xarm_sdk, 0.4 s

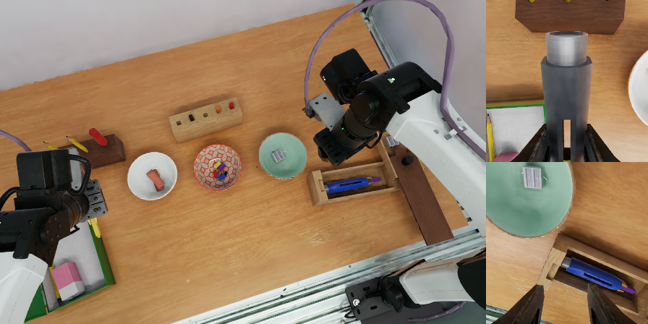R 309 -239 156, 3 7 -100, 30 -95 -6, 34. L 365 263 146, 42 13 -90, 4 -99 -12, 24. Camera 153 -3 759, 29 -9 -95, -29 -96 0
right.set_servo_cartesian([309.0, -239.0, 155.7, -176.6, -3.1, 17.2])
right.set_gripper_position(311)
left.set_servo_cartesian([365.3, 262.7, 146.4, -172.4, -24.8, -0.7])
left.set_gripper_position(217)

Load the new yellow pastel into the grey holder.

right.set_servo_cartesian([287.2, -254.3, 153.8, -179.8, 0.7, 20.3])
right.set_gripper_position(313)
left.set_servo_cartesian([292.6, 331.2, 102.5, -180.7, 1.0, 8.5])
left.set_gripper_position(115)
